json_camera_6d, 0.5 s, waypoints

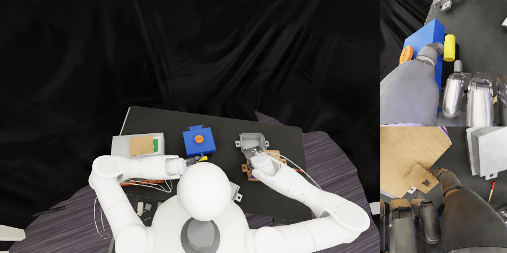R 318 187 1117, 19 48 86, -5 87 -48, 38, tips -43 -75 204, -43 -125 202, -23 -72 106, -6 -78 95, 15 -80 89. L 50 193 1183, 89 -15 43, -26 60 76, 35, tips -46 77 199, -44 122 200, -18 76 104, 0 81 93, 21 83 87. Camera 1243, 0 -48 -88
{"right": {"position": [0.318, 0.187, 1.117], "rotation": [0.982, -0.049, -0.185, -0.048, 0.875, -0.482], "gripper": 0.038, "thumb": [-0.043, -0.075, 0.204], "index": [-0.043, -0.125, 0.202], "middle": [-0.023, -0.072, 0.106], "ring": [-0.006, -0.078, 0.095], "little": [0.015, -0.080, 0.089]}, "left": {"position": [0.050, 0.193, 1.183], "rotation": [0.373, 0.786, -0.492, -0.262, 0.599, 0.757], "gripper": 0.035, "thumb": [-0.046, 0.077, 0.199], "index": [-0.044, 0.122, 0.200], "middle": [-0.018, 0.076, 0.104], "ring": [0.000, 0.081, 0.093], "little": [0.021, 0.083, 0.087]}}

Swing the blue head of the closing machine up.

{"right": {"position": [0.317, 0.201, 1.143], "rotation": [0.981, -0.041, -0.187, -0.055, 0.874, -0.482], "gripper": 0.000, "thumb": [-0.043, -0.075, 0.204], "index": [-0.042, -0.125, 0.202], "middle": [-0.023, -0.072, 0.106], "ring": [-0.006, -0.078, 0.095], "little": [0.015, -0.080, 0.089]}, "left": {"position": [0.075, 0.183, 1.184], "rotation": [0.386, 0.778, -0.495, -0.250, 0.605, 0.756], "gripper": 0.037, "thumb": [-0.045, 0.078, 0.199], "index": [-0.044, 0.121, 0.200], "middle": [-0.018, 0.076, 0.104], "ring": [0.000, 0.081, 0.093], "little": [0.021, 0.083, 0.087]}}
